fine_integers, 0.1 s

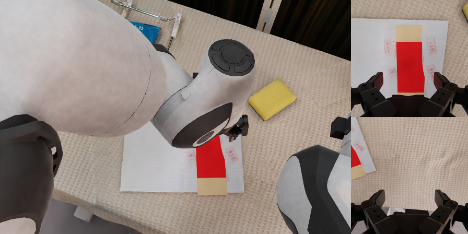R 333 -185 176, 0 0 -100, 10 -99 0, 85. L 402 52 78, 1 1 -100, 38 -92 -1, 85. Camera 94 15 837, 39 16 -91, 37 -93 0
33283,-18490,17595,31348,1581,-37,8465,40219,5245,7756,-30727,-6136,-217,8461

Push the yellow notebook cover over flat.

33373,-18592,17688,31359,1693,15,8464,38994,5834,9360,-30882,-5967,-12,8453
